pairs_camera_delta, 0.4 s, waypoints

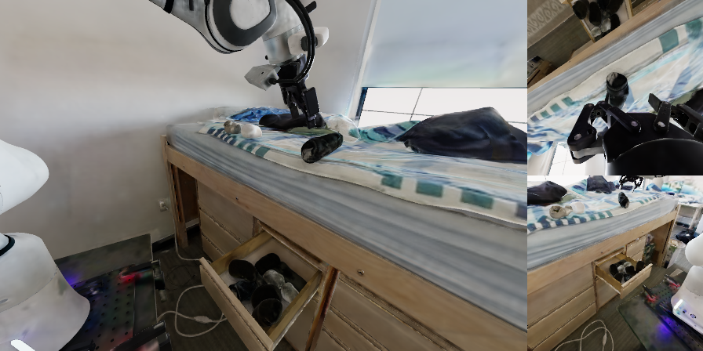R 114 -152 508, 34 71 62, -32 -53 79, 86. Camera 120, 6 -92 -39

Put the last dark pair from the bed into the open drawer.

position x=+14 y=+7 z=-16 rotation rx=-1.0 ry=+0.6 rz=-0.3 grip=-1
